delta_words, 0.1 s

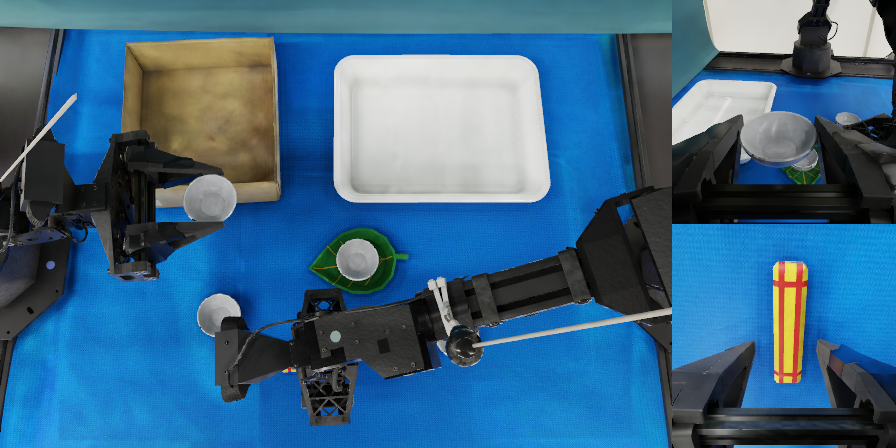R -9 775 46, -1 100 -1, -6 1 100, 46. L -129 587 201, 100 0 10, 10 0 -100, 53. Camera 798, 0 96 28, 100 0 0

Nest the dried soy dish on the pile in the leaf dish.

R up 32 away 3 ccw 5 open 3 L tipaway 0 close 40
